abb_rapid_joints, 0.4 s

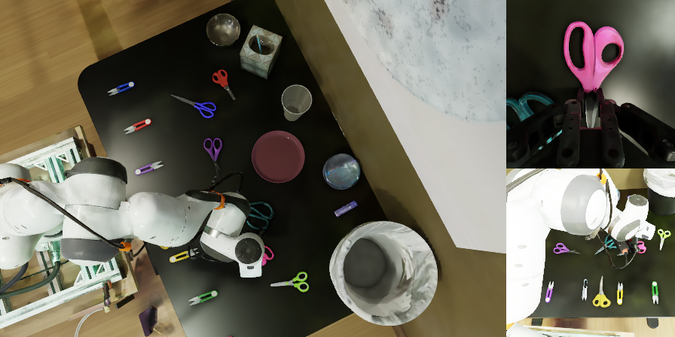R joints -16 45 -13 -113 21 155 19, 510 -304 15, 1 0 -100, -90 -43 -1, 20. Camera 559 -240 1414, 4 12 -99, 93 -37 -1
MoveAbsJ [-16.3,44.6,-13.3,-112.7,20.9,155.1,18.7], vmax, fine, tool0;
g_MoveTo 20.4;

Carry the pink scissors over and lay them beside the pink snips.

MoveAbsJ [-15.9,44.9,-13.8,-112.5,20.7,155.1,19.1], vmax, fine, tool0;
g_MoveTo 0.0;
